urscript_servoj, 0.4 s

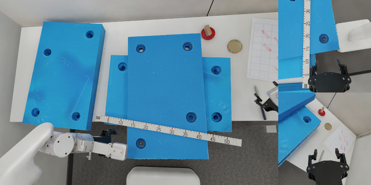R joints 78 66 -100 -83 57 18 5, 599 -372 171, 74 14 -65, 52 -74 42, 62. L joints -104 49 126 -90 -46 12 -54, 414 173 164, -5 -42 -91, -99 12 0, 62. Camera 460 4 894, 19 11 -98, 0 -99 -11
servoj([1.3529, 1.1502, -1.7506, -1.4404, 0.9913, 0.3219, 0.0939]) # right
rq_move(30) # right
servoj([-1.8138, 0.8516, 2.2073, -1.5703, -0.8030, 0.2058, -0.9431]) # left
rq_move(31) # left

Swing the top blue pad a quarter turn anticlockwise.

servoj([1.3941, 1.0547, -1.7767, -1.4802, 0.8672, 0.3760, 0.0649]) # right
rq_move(31) # right
servoj([-1.8442, 0.8693, 2.2126, -1.6771, -0.7813, 0.3062, -0.9053]) # left
rq_move(30) # left
